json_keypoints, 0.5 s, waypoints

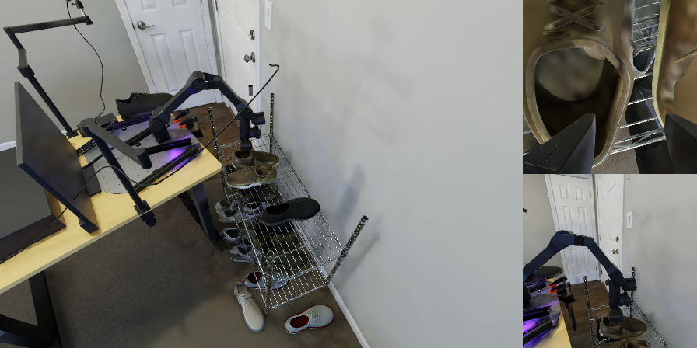R 355 -202 -122, -7 -6 -100, -56 -82 9, 34. Camera -214 -1031 818, 42 50 -76, 77 -64 0
{"arm": {"points": [364.2, -194.7, -3.0, 370.4, -179.9, -125.0, 340.3, -224.4, -119.9]}}

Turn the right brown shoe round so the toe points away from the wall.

{"arm": {"points": [358.3, -201.4, -103.3, 363.8, -186.4, -225.2, 334.2, -230.7, -220.3]}}
